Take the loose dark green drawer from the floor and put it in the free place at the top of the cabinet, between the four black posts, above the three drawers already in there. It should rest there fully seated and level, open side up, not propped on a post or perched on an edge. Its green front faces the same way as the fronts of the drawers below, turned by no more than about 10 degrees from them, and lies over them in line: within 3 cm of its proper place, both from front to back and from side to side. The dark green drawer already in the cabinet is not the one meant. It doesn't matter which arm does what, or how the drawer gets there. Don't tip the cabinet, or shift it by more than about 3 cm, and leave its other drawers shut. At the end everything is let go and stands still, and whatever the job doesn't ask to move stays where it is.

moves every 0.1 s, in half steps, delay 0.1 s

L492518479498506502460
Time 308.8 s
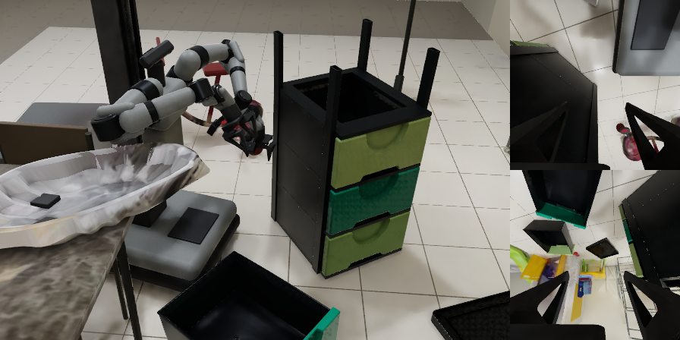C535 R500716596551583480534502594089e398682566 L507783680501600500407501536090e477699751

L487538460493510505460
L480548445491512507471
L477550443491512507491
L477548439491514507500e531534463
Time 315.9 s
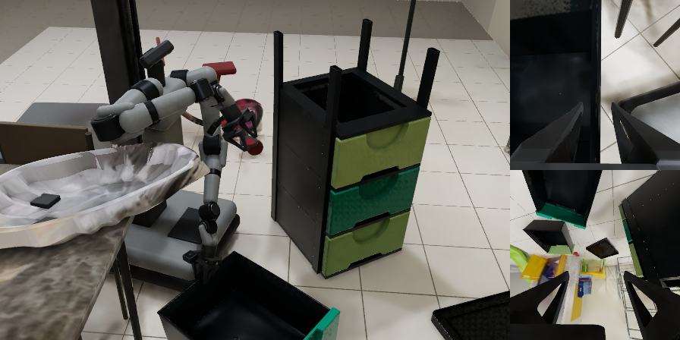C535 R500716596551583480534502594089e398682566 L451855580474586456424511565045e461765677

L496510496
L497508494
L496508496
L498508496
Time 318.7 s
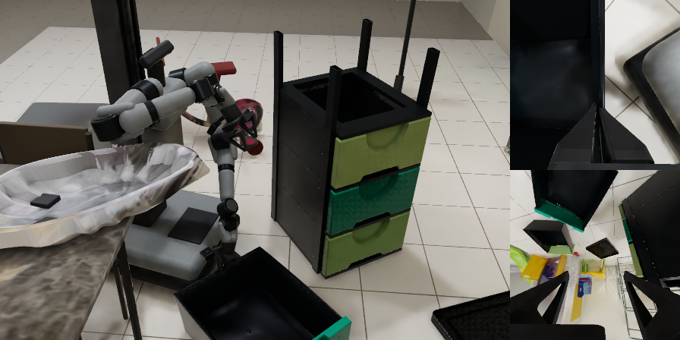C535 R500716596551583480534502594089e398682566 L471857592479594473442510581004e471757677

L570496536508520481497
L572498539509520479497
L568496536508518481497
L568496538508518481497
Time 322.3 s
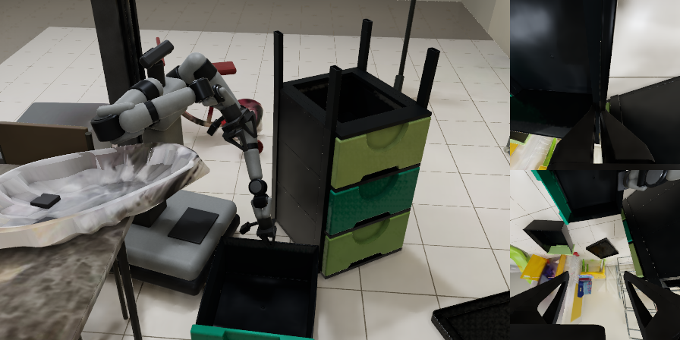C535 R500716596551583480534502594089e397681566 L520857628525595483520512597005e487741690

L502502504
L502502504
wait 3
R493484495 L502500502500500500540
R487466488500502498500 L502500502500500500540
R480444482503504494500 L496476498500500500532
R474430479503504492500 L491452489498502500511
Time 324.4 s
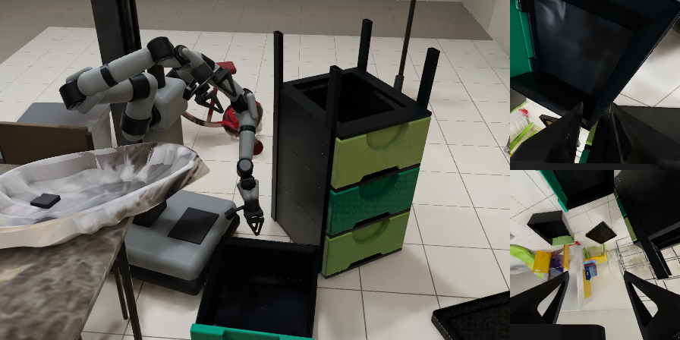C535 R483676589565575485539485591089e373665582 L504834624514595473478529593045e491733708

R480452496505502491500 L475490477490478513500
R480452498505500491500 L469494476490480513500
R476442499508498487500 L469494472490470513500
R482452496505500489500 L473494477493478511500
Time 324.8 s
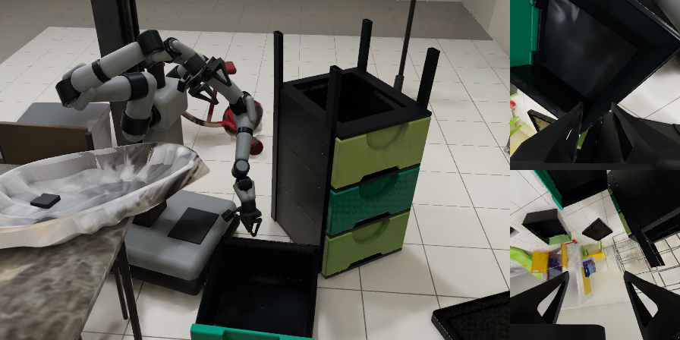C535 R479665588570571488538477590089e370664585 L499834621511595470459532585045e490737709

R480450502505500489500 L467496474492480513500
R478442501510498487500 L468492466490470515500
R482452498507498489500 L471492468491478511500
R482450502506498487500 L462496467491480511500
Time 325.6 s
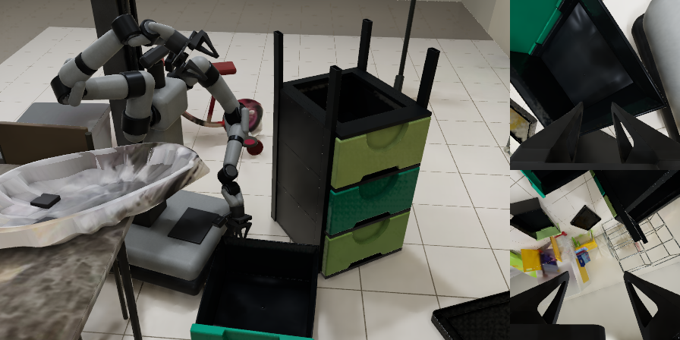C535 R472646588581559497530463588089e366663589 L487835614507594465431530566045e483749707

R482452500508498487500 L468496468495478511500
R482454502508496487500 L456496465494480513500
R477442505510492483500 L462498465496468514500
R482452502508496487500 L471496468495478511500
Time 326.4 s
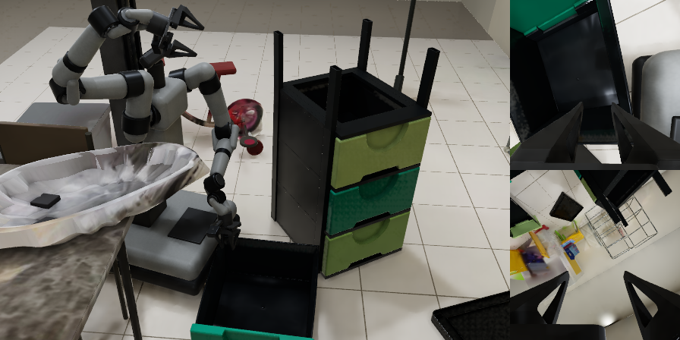C535 R464626588591541509516447583089e365663590 L472838604504593463410519538045e471763699

L465512470503474512500
L467510472503478512500
L469510474501484510500
L486516480501486506500
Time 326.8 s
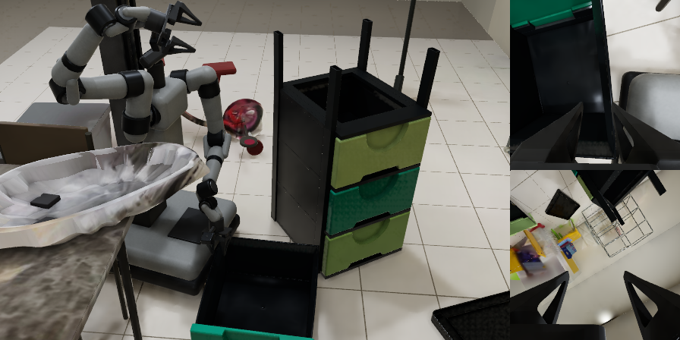C535 R464625588591540510515447584089e365663590 L467841600504594466405513526045e464768694

L490516483501488506500
L488512482499490506500
L494506483500492504500
L494502483500494504500
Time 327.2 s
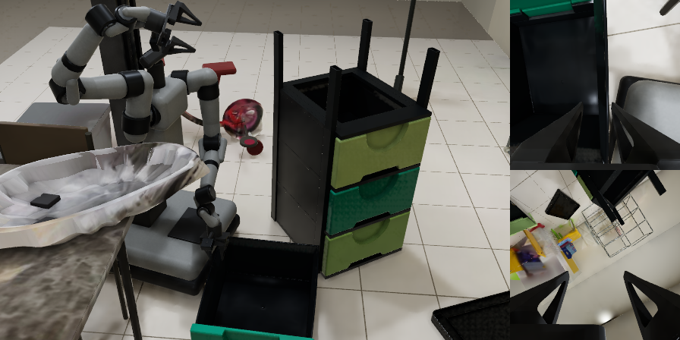C535 R464625588591540510515447584089e365663590 L465846598503595468403510521045e460770690

L496500483498494502500
L500500486498494502500
L497502488500494504500
L498500486500494502500
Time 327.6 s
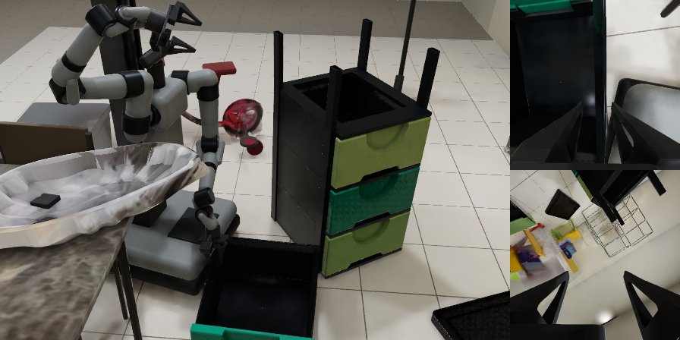C535 R464625588591540510515447584089e365663590 L464847597503595469402509518045e458771688

L498498486
L499496490
L505494493
L505492491
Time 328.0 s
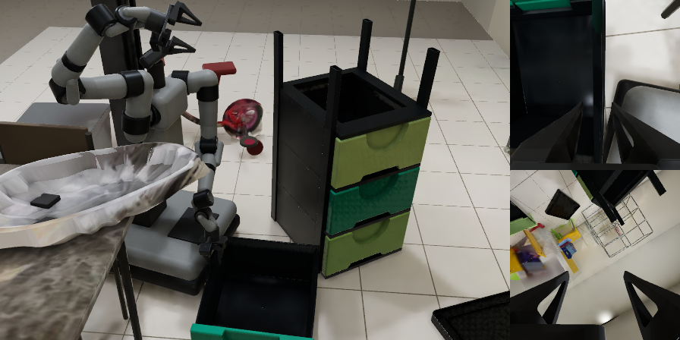C535 R464625588591540510515447584089e365663590 L463848597503595469402509518045e457771687

L505492491
L503494494
hold
hold
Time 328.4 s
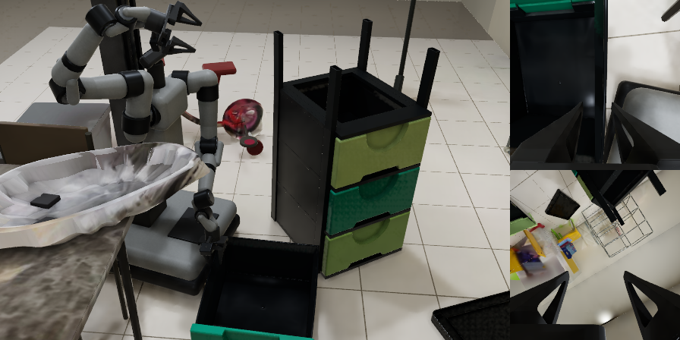C535 R464625588591540510515447584089e365663590 L464847596503595469402509517045e457771686

hold
L495530493
L491554489
L487554490
L489542489
L498532484
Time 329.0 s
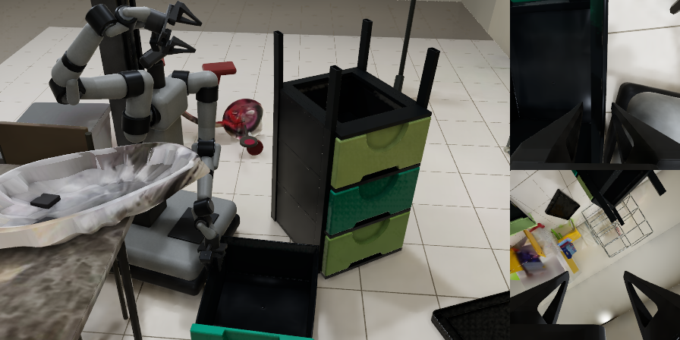C535 R464625588591540510515447584089e365663590 L463857595503595469402508516045e454771682

L499526488
L499520490
L499516492
L499510492
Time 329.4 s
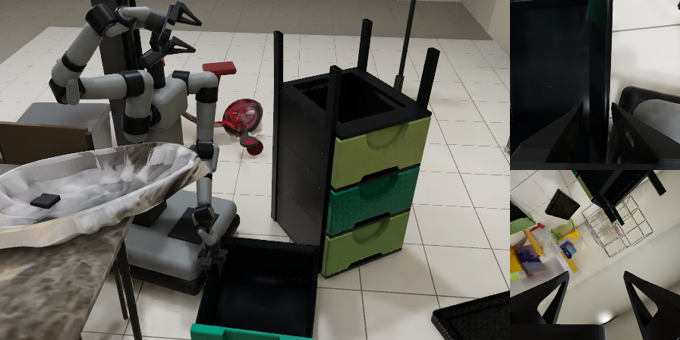C535 R464625588591540510515447584089e365663590 L463863593503595469402509516045e453770678

L499508494
L499508494
L501508494
L501508494
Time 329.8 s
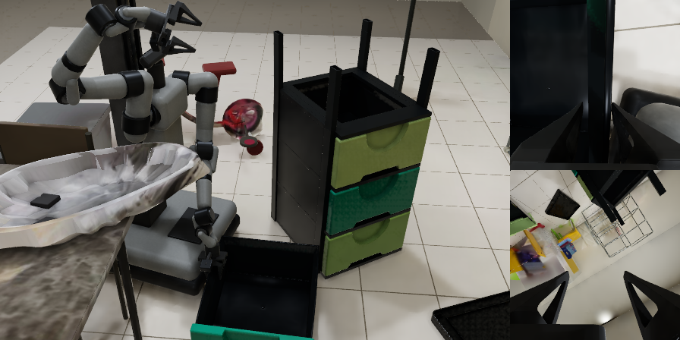C535 R464625588591540510515447584089e365663590 L463865593503595469402508516045e452770676

L499508494
L499508494
L496506496498502502460
L496504500498502502460
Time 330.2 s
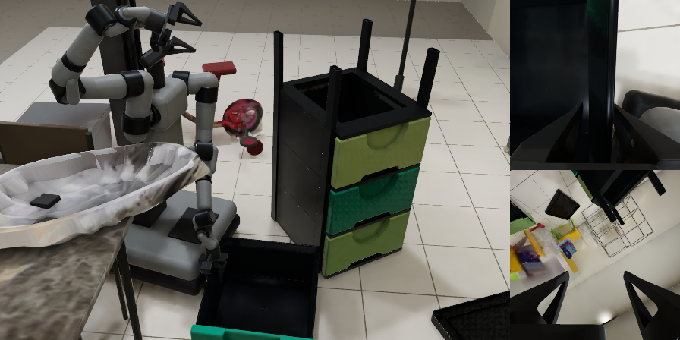C535 R464625588591540510515447584089e365663590 L463865590503595468402509516030e452769674

L498504504500500502471
L495506507502500502491
L493508509
L493508509
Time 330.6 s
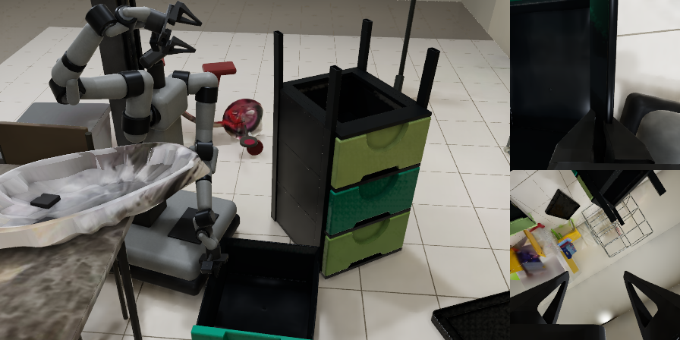C535 R464625588591540510515447584089e365663590 L464865590505594467402510516004e452769674

L493508509
L493508509
L493508509
L493508509
L493508509
L493508509
L493508509
L493508509
L493508509
L496496504
L496486500500500500497
L500474496
L505464489
L512456483496502502497
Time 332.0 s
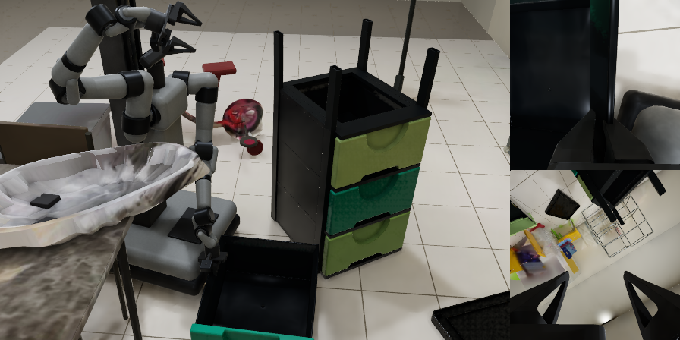C535 R464625588591540510515447584089e365663590 L463863592504595468402509515004e452770676

L523450477494502499497
L531444473495502495497
L538434466493502495497
L549420457489502493497
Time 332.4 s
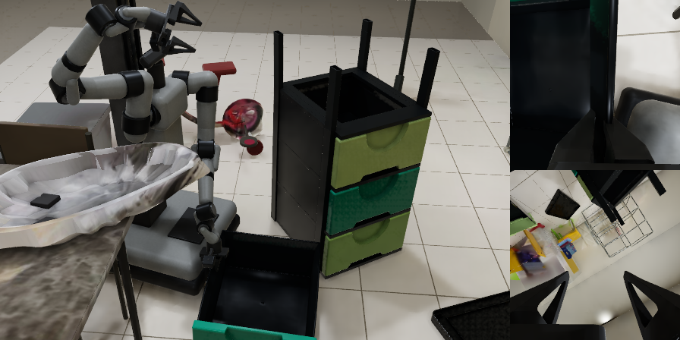C535 R464625588591540510515447584089e365663590 L466856591501595470401506515005e455769678

L554412454489502493496
L558402448487502490496
L561394447487504490496
L565386447487504488496
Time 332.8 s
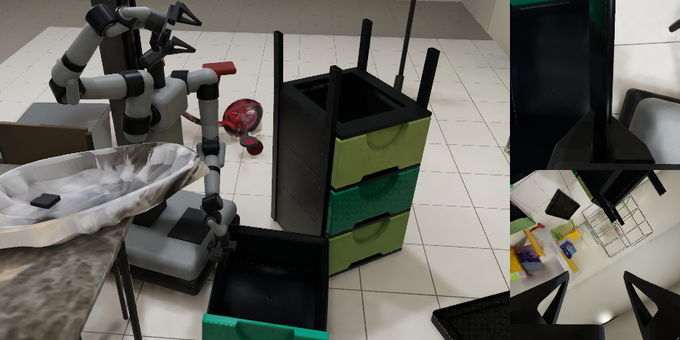C535 R464625588591540510515447584089e365663590 L474843587502595467401507514005e461766678

L567380447487504488496
L567374447485502488496
L563370447485502488496
L562368449487504486496
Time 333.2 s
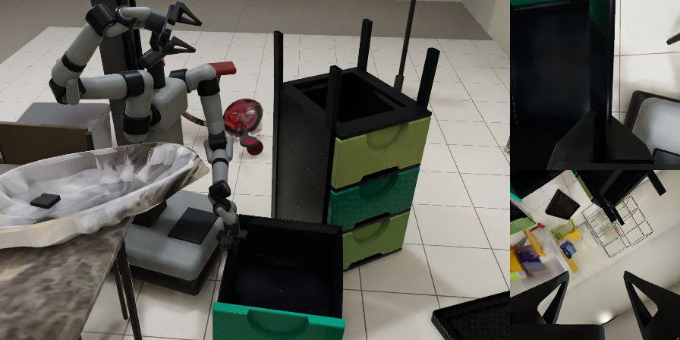C535 R464625588591540510515447584089e365663590 L485825582505593464402510514005e469760677

L562366451487504486496
L556358448486504486496
L552354448484504484496
L548352449484504484496
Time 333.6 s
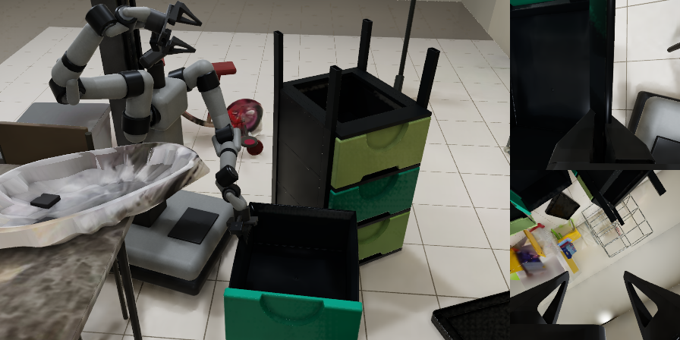C535 R464625588591540510515447584089e365663590 L494808579508592462402514514005e476752675

L546354453484506482496
L541356457486506482496
L539354458486506482496
L537352460486504480496
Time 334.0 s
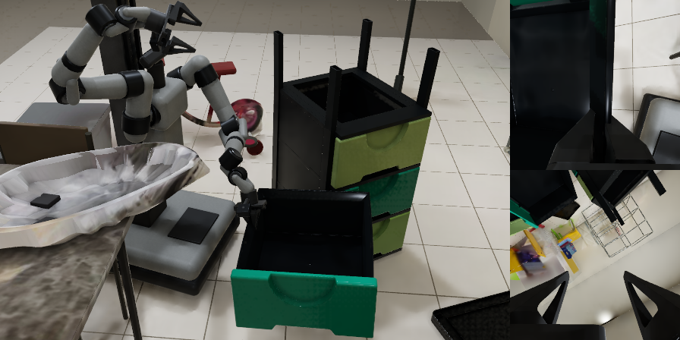C535 R464625588591540510515447584089e365663590 L503784574513590458404522515005e483740673

L535350460486506478496
L531348461486506478496
L526346465486506480496
L524348469486506478496
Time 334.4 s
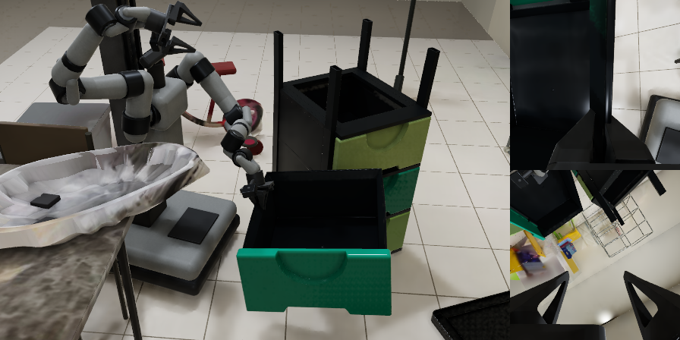C535 R464625588591540510515447584089e365663590 L510762570520587454406530515005e487728670

L522348470487506476496
L519350474487506476496
L520350480487504476496
L520352486489502477496
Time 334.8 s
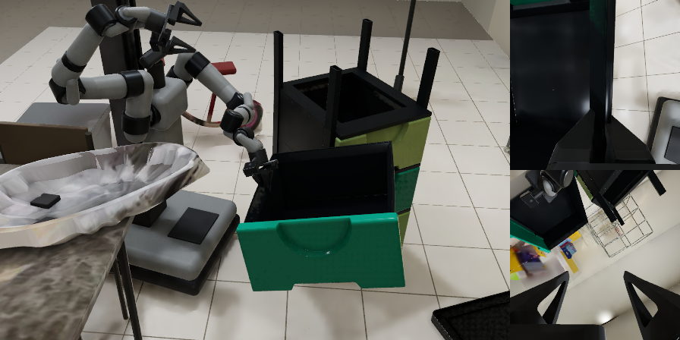C535 R464625588591540510515447584089e365663590 L513739567526582449409539516005e489714669

L520352488489502475496
L515350492489500475496
L513350493489500475496
L512350499489498475496
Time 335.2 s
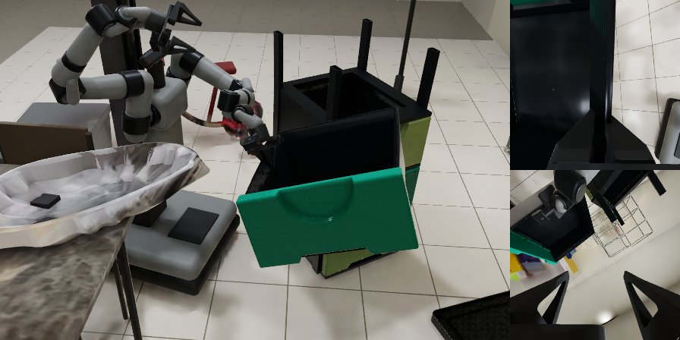C535 R464625588591540510515447584089e365663590 L516719567533578447413547515005e489702669

L512352503491498473496
L511354509491496473496e481410510
L509352511489496475496
L512350518489494471496
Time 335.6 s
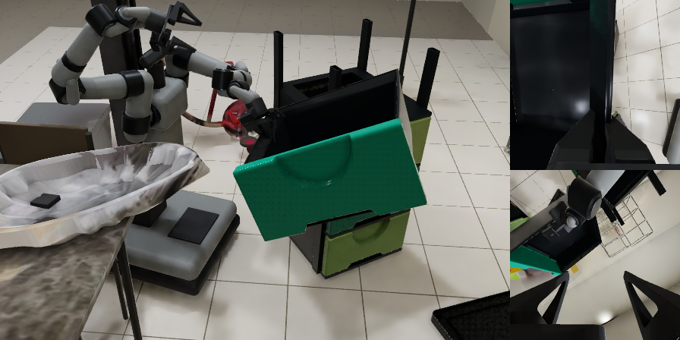C535 R464625588591540510515447584089e365663590 L516697568540573445418555513005e486687669

L514350522489492471496
L509362527491490473496
L508368531491490475496
L508406521492494479496
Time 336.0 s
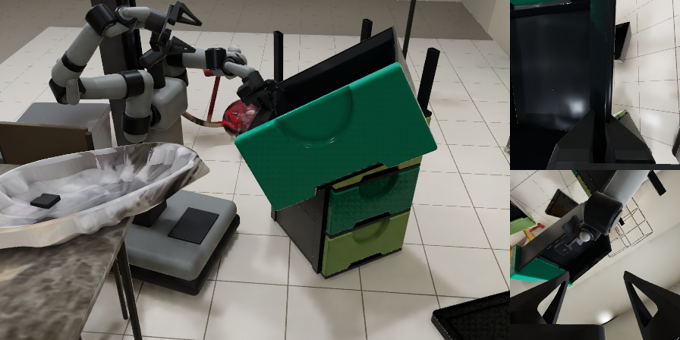C535 R464625588591540510515447584089e365663590 L517676572550567445423564508005e482676671

L509440511494496485496
L507466505495498489496
L506468503495498489496
L504466500495498487496
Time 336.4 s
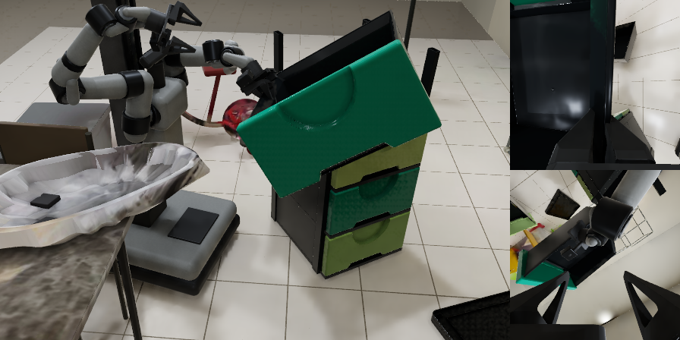C535 R464625588591540510515447584089e365663590 L517671574553565446425566506005e480672672

L504466500495498487496
L504468500495498489496
L504476502497498492496
L502486502
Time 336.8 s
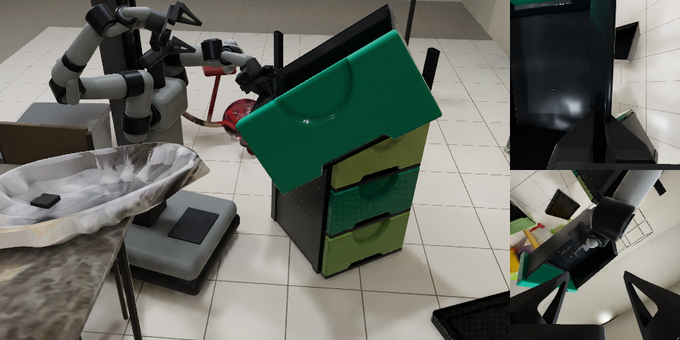C535 R464625588591540510515447584089e365663590 L518668574556562445427569505005e480671672

L502494500
hold
hold
hold
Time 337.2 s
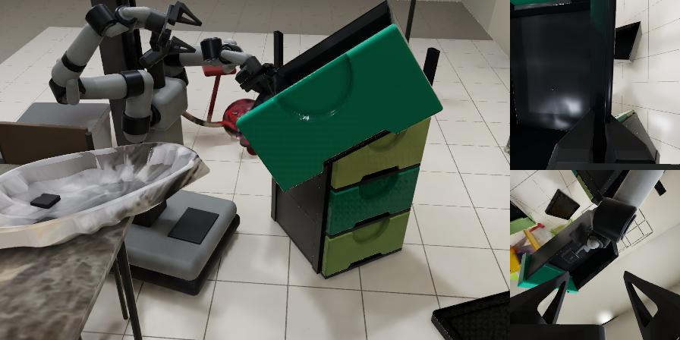C535 R464625588591540510515447584089e365663590 L518667574556562445428569504005e480671673

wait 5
L505488513498502498496
L511474525498502496496
L516446548497500492496
L519430565497496490496
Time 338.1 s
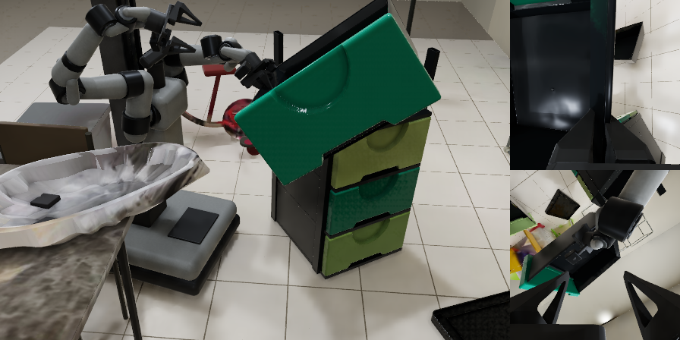C535 R464625588591540510515447584089e365663590 L519663577558559444431572504005e480669676

L508414571498492486496
L498406570498490484496
L497414574499486488496
L505422581499482492496
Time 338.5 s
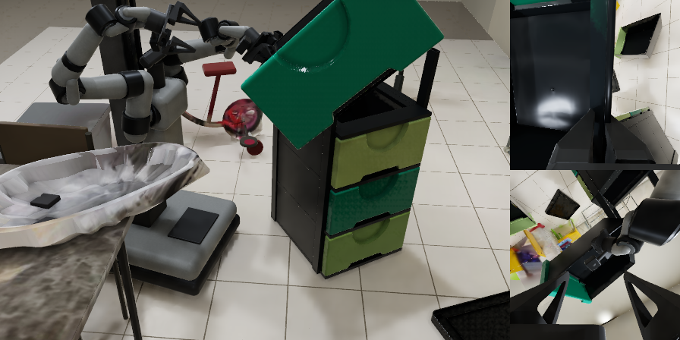C535 R464625588591540510515447584089e365663590 L520646590568551447440580499005e477661685

L520446583500478500496
L531468580500476504496e468466536
L535482577499478508496
L524492549499486506496
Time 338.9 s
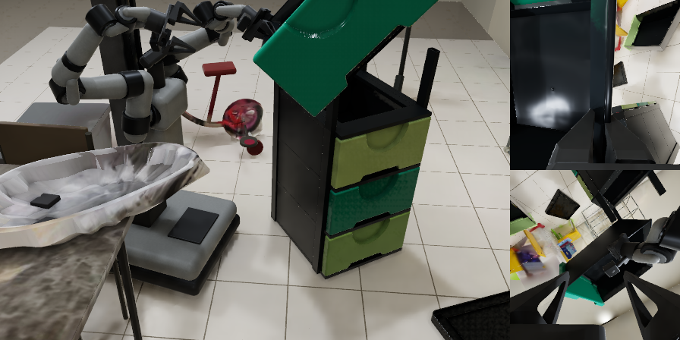C535 R464625588591540510515447584089e365663590 L524634605576548456443582492005e470653692

L522488551497486506496
L525492561499484508496
L532490574499480510496
L529494558497484508496
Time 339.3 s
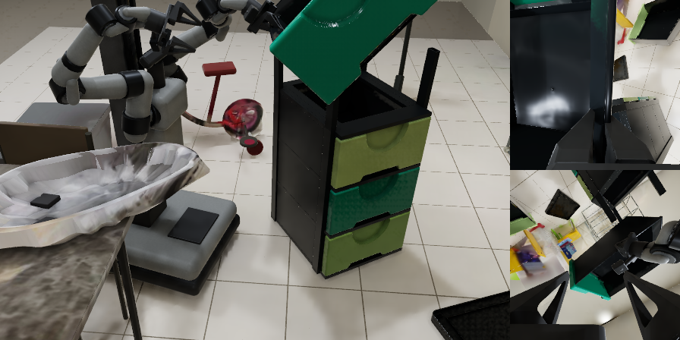C535 R464625588591540510515447584089e365663590 L527630614579550463443581487005e468651696

L529496558497486508496
L529500562499486510496
L532500572499484512496
L526502555497486510496e482488520
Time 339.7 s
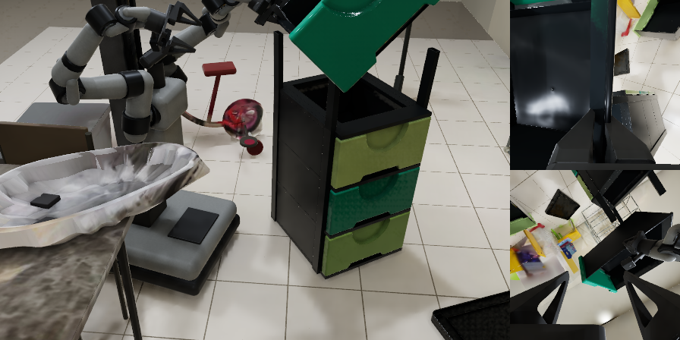C535 R464625588591540510515447584089e365663590 L532629623580552469442579481005e466649699

L525502557497488510496e482490520
L525502559499490508496
L530500570497488510496
L522504555497488510496
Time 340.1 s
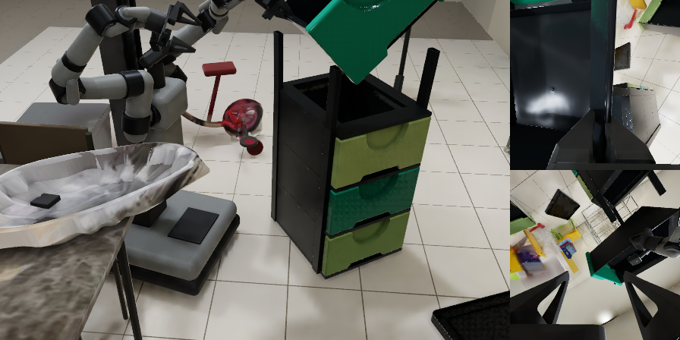C535 R464625588591540510515447584089e365663590 L538628635580555475440576475005e463648703

L525512559496488514496
L523518561496492516496
L526518570496492516496
L522512553497492510496
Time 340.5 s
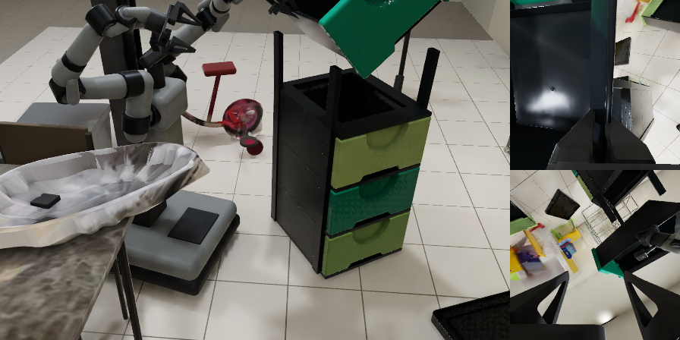C535 R464625588591540510515447584089e365663590 L542629646577559478437572470005e462648707

L524522555496492514496
L523532559496494518496e491500523
L526540568495494522496e491500525
L520526551494492513496
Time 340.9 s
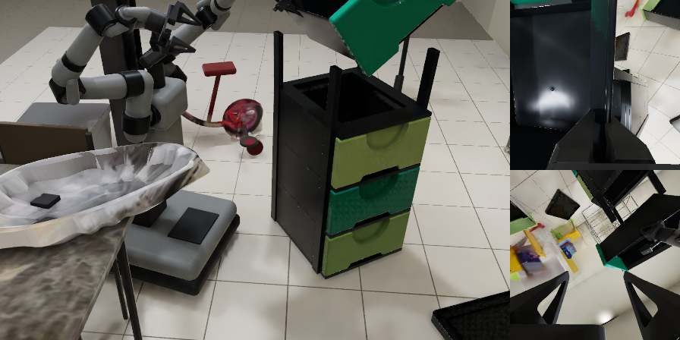C535 R464625588591540510515447584089e365663590 L546633654574565480433566467005e461648711

L516522550494494513496
L514536552494496519496
L517556558493498527496
L515548542493496521496
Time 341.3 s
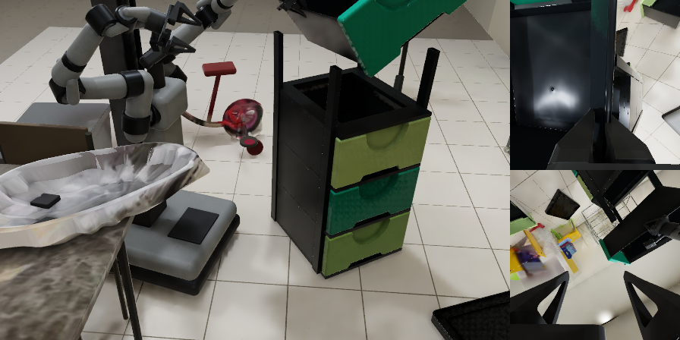C535 R464625588591540510515447584089e365663590 L550638665567571480428558463005e461649716

L513550540494496519496
L505554539493498521496
L507566547493500527496e493506525
L506552535493500521496e492502513
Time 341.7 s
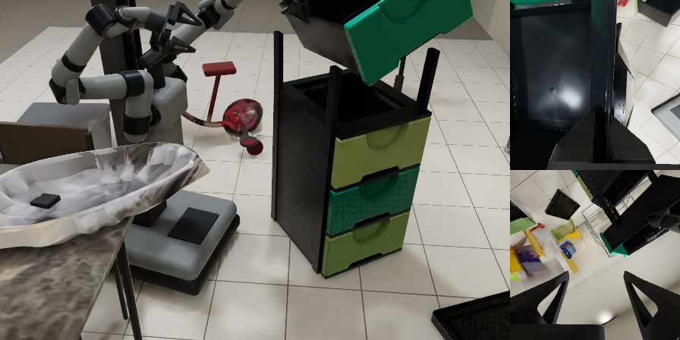C535 R464625588591540510515447584089e365663590 L552647673559578480422548461005e462650720

L502548530494498519496
L498544530494498517495
L500564538493498523495
L501558528493500521495
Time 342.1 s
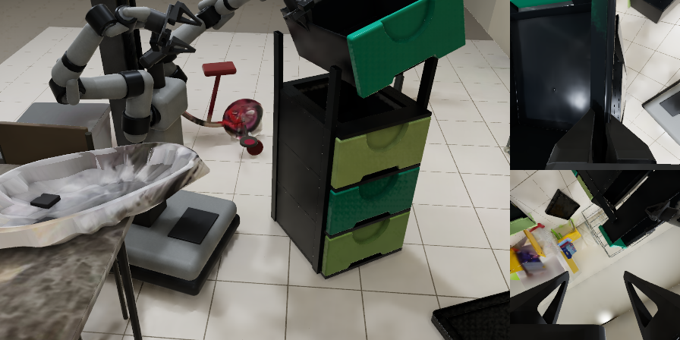C535 R464625588591540510515447584089e365663590 L553654678552583479419541459006e462651723

L497562524493500521495
L491562521495500522495
L491572527495498524495
L491582529495498526495
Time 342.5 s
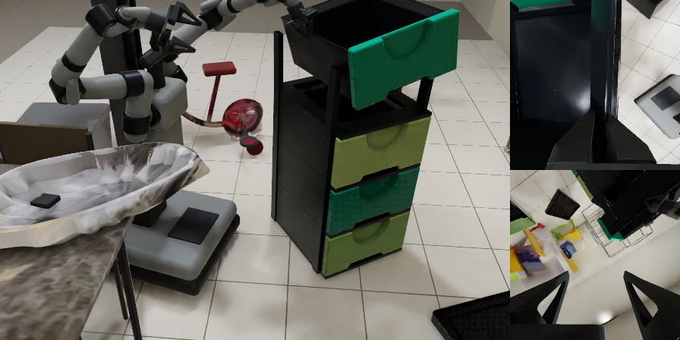C535 R464625588591540510515447584089e365663590 L554667684542588478414530458006e463654728

L487582527493498525495
L489572529495496522496e496510518
L489550523496496518496e493502509
L491536507495500511496
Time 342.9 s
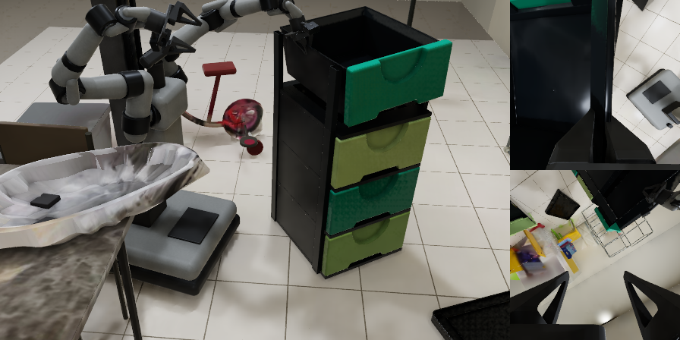C535 R464625588591540510515447584089e365663590 L552682689530593479412519456005e463656731

L490524499493502507496
L492532503493500507496
L492534503495500509496
L492528503495498509496
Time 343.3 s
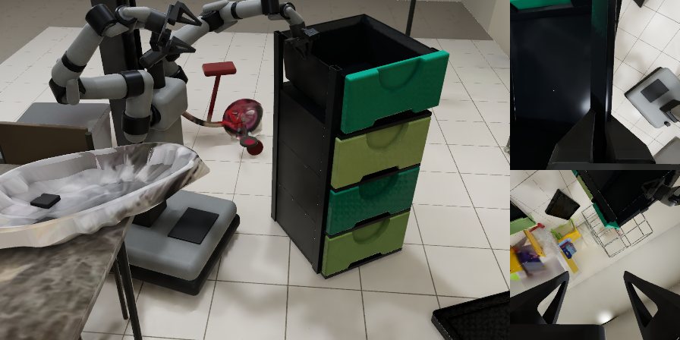C535 R464625588591540510515447584089e365663590 L552686689529593478411517457005e463658733

L490522501495498507496
L490522503495498509496
L492520501495498509496
L492524501495500509496
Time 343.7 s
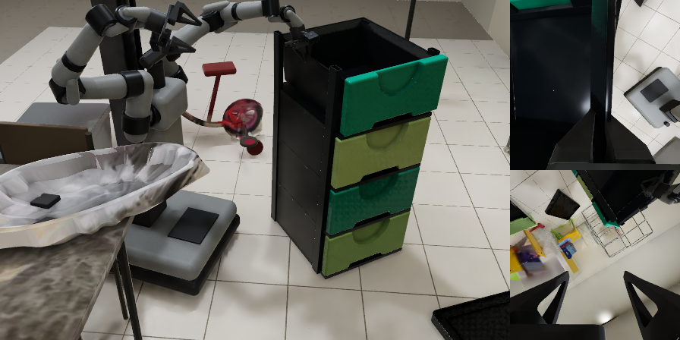C535 R464625588591540510515447584089e365663590 L552687689529593477412517457005e463658734

L490528501495500509496
L492528503497498510496
L492528501497500510496
L492526501497500512496
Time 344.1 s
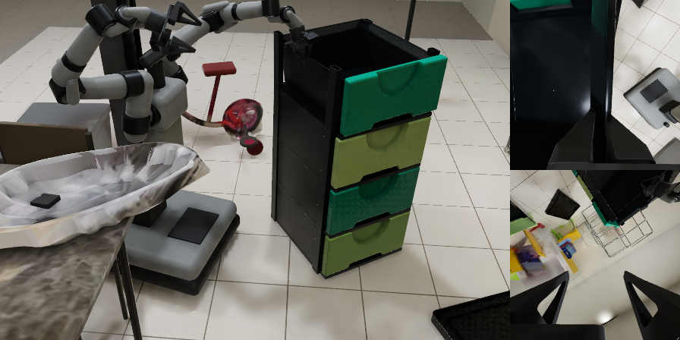C535 R464625588591540510515447584089e365663590 L552688690529593476412517456005e463659735

L492526501497498512496
L492526499499500512496
L492526499499500512496
L492526501497500510496
L492522501499500510496
